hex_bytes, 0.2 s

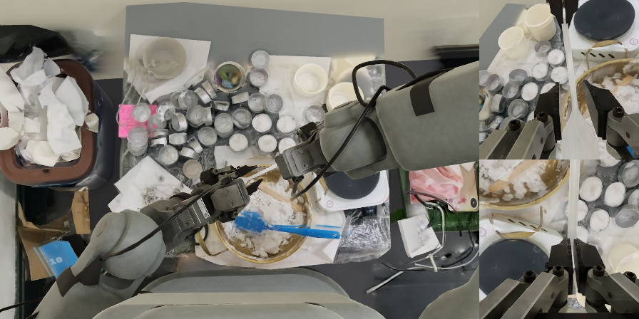R 119 1061 180, -10 98 15, -42 -18 89, 7. L 27 1045 135, 60 68 42, 41 19 -89, 21. Camera 1196, 0 99 15, 100 0 0

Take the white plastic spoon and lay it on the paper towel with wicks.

800800800800800800FFF80280C87080D80F7EFCD4
